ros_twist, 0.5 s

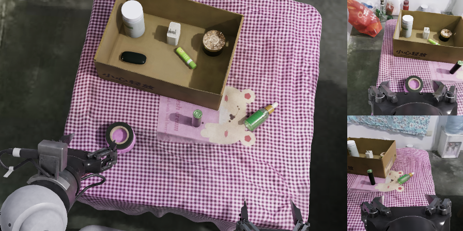R 305 -190 157, 81 15 -56, 18 -98 -1, 88. L 356 171 171, 65 -4 -76, 3 -100 7, 84. Camera 125 -39 1172, 30 6 -95, 20 -98 0

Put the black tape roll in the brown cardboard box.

right_twist: {linear: {x: 0.000, y: 0.000, z: 0.000}, angular: {x: 0.00, y: 0.00, z: 0.00}}
right_gripper: {position: 0.088}
left_twist: {linear: {x: 0.053, y: -0.041, z: -0.136}, angular: {x: -0.05, y: 0.68, z: 0.36}}
left_gripper: {position: 0.084}
